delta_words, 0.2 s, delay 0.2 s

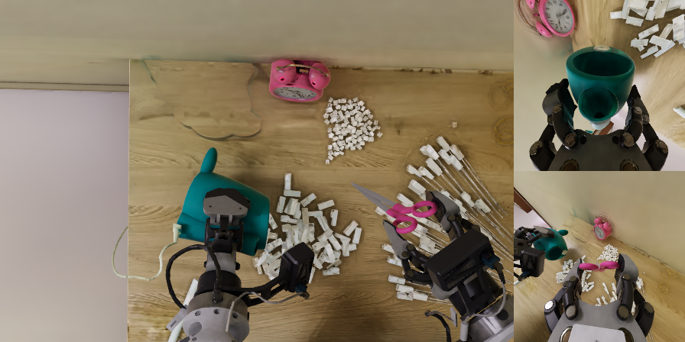R 260 730 -106, -50 46 74, 83 2 55, 61. L 33 850 -129, 10 75 66, 0 66 -75, 93. Camera 949, 9 99 -7, 100 -9 0

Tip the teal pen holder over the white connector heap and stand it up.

R right 0 tipaway 0 close 41 L right 23 down 9 near 11 tipaway 3 cw 3 tipleft 14 close 40
